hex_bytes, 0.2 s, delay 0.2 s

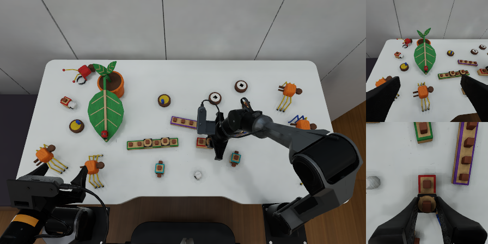R 107 803 255, -26 96 1, 9 1 100, 30. L -291 586 111, 10 51 86, 99 -7 -8, 99. Camera 854, 1 93 38, 100 -1 0

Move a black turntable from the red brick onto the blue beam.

8577FA6C67FA825887FFF83389282D73F780748621
